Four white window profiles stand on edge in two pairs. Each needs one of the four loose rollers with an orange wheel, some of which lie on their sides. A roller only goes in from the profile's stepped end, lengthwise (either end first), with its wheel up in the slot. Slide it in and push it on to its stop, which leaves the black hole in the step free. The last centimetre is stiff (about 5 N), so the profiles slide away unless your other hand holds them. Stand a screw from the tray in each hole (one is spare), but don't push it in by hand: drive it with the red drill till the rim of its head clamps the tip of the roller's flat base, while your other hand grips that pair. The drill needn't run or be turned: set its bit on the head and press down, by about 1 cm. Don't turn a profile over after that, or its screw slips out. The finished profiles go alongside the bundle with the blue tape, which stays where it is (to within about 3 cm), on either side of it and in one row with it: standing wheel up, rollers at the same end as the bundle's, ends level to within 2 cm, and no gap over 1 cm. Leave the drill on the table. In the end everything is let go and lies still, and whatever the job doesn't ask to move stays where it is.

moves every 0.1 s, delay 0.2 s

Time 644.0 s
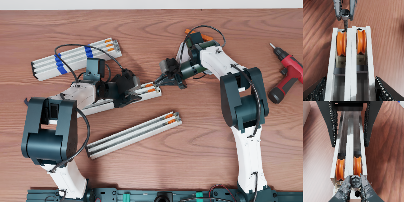C570 R500714341411540476473498596011 L486720336575563520525500403042

R501500503
R501500503
R501499504
R501499504
R501500504
R501499504
R501499504
R501500504
R500499502
R499499500500500500490
R500499502501500500490
R502500503502501499490
R502499503
R502499503
R502499502
R502499502
R502499503
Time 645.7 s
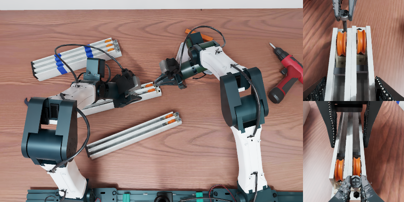C570 R500714341411539476473497596011 L486720336575563520525500403042

R502499502
R502500502
R502500502
R502499502
R502499502
R502500502
R502500502
R502499502
R501499501500500499490
R499499500500500500490
R501499502
R502499503502501498490
R502499504
R502499503
R502499503
R502499503
R502499503
R502499503
R503499502
R503499502
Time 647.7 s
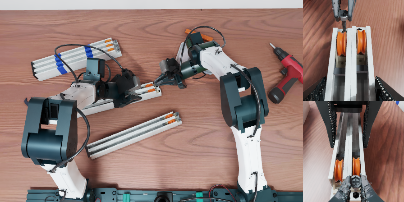C570 R500714341411538476473497596011 L486720336575563520525500403042

R502499502
R502499502
R502499502
R502499502
R503499502
R501499501500500499490
R499499500500500500490
R501499501
R503499502501500498490
R503499502
R502499502
R501499502
R501499502
R501499502
R501499502
R501499502
R502499502
R502499503
R501499502
R501499502
R501499502
R501499503
R504499503501501500490
R506499504500502500490
R505499502
R505499502
R503499501
R502499500499500500490
hold
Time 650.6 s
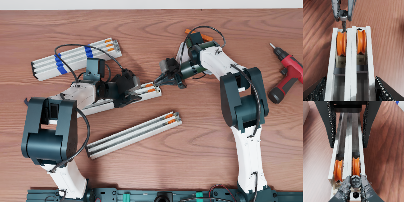C570 R500714341411538476473497596011 L486720336575563520525500403042

R502499501
R502499502
R502499502
R502499502
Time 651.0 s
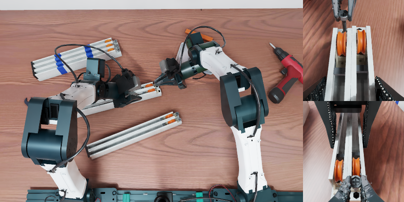C570 R500714341411538476474498596011 L486720336575563520525500403042

R501499502
R501499502
R501499502
R502499502
R502499502
R501499502
R501499502
R502499502
R503494502502500499490
R504489503502500498490
R504489503502500498490
R503489505504499499490
R502491506506499500490
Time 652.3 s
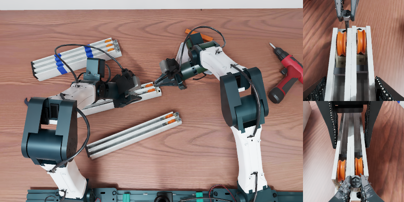C570 R500714340411538475474501596011 L486720336575563520525500403042

R501494507506500501490
R500495507505500502490
R500497506504500502490
R500497505504500501490
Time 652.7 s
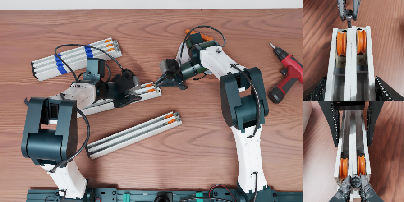C570 R501715340412540475473501596011 L486720336575563520526500403042

R500497505504500501490
R501496504503500501490
R501495502
R500495502
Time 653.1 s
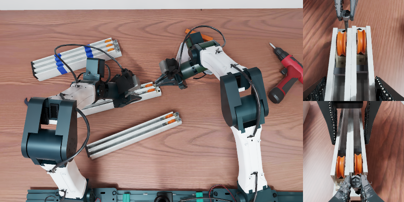C570 R501715341412541476473499596011 L486719336575563520526500403042

R500495502
R500494502
R500494502
R500494502
R500494502
R500494502
R500494502
R500494502
R499494503502500503490
R497494503503499503490
R497494504504499503490
R497494505504499503490
R497495504504499503490
R498495504503500503490
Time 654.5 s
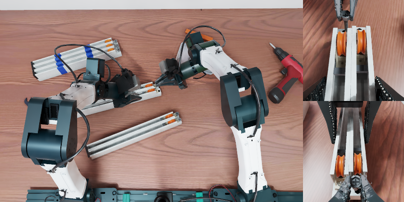C570 R501715341412542476473498596011 L486719336575563520526500403042

R498496504502500502490
R498498502
R499500501
R499501501
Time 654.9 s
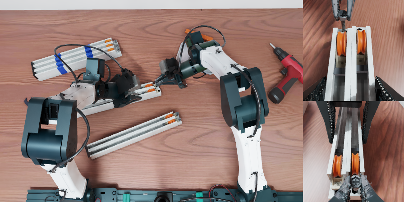C570 R501715342412542477473495596011 L486719336575563520526500403042

R499502501500500500490
R500504500
R500504500
R500504500
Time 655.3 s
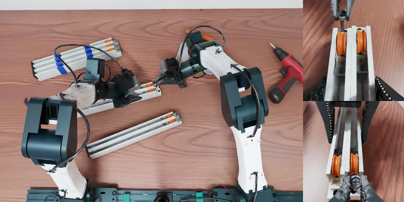C570 R501715342412542477473495596011 L486719336575563520526500403042

R500504500
R500504500
R500504500
R500504500
R500503500
R500504500
R500503500
R500503500
R500503500
R500504500
R500504500
R500502499
R500501498
R500502497498500500490
R500502497
R501503497
R501505497
R500505497
R500505497
R500505497
R501505497
R501505497
R500505497
R501505497
R500505497
R500505497
R501505497
R501505497
R500505497
R500505497
R500505497
R501505497
R499498498498500501490
R498490500499500503490
R498490500499500503490
R498491499
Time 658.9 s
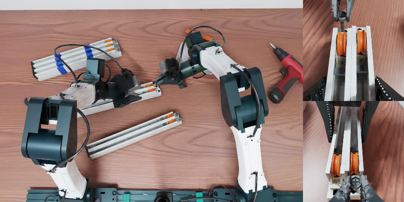C570 R501716342412541477473494596011 L486719336575563520526500403042

R499493500
R499494499499500501490
R499496499
R500499499499500500490
R500500499
R500502499
R500503499
R500504499498500499490
R500504499
R500504499
R500502499
R500502499
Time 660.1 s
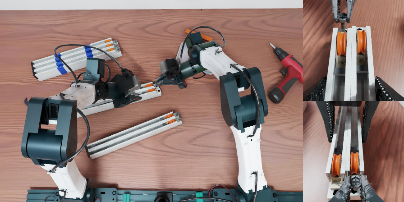C570 R501716342412541477473495596011 L486719336575563520526500403042

R500502499
R500502499
hold
R500502499
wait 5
R500502500500500500514
R500501501500500500507
hold
R499496501
R499494502
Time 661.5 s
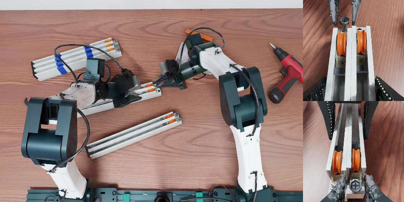C570 R501718342412541476473497596019 L486719336575563520526500403042

R499494502
R499494502
R503472507505501501500
R507451511508502502500
R509451514508505502500
R510455517508509501500
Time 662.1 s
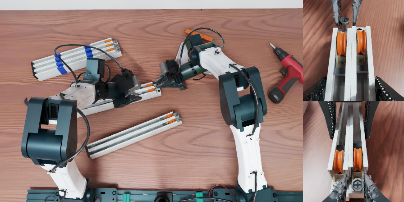C570 R501717341412541476473499596018 L486719336575563520526500403042

R511463514504512499500
R512475506497513498500
R513483504494514497512
R513485504493515496512
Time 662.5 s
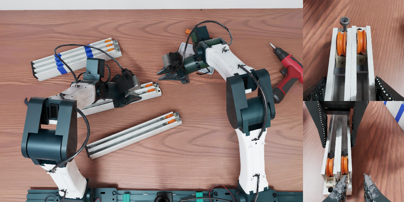C570 R503709346410542485480493598018 L486719336575563520526500403042

R512484505493515496507
R512482506494515497500
R514481509494519496500
R516481512492523495500
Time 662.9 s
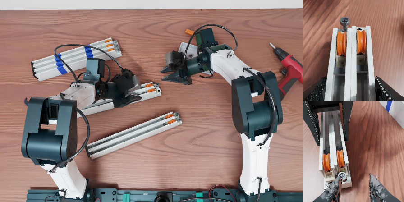C570 R506710347411544494493500600030 L486719336575563520526500403042

R517481513490526495500
R517482515490528495500
R517484514489529494500
R518486515489529494500
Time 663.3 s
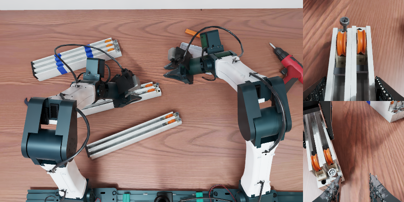C570 R509709351413548509513506599030 L486719336575563520526500403042

R518485516490530494500
R517485516491530495500
R516485515492530495500
R516485515493529495500
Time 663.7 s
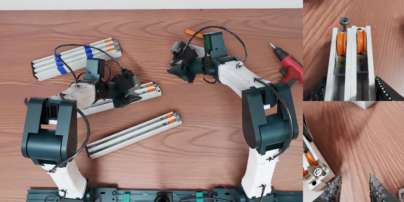C570 R513709355421556525540515590030 L486719336575563520526500403042

R514482516494529495500
R512478517495529495500
R510478516497525495500
R509477516498522496500
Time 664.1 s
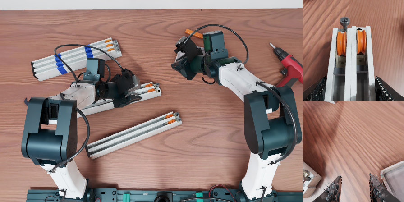C570 R518710359434565538564521574030 L486719336575563520526500403042

R508474518501519497500
R507473518502517498500
R506478515501516497500
R506482514501515497500
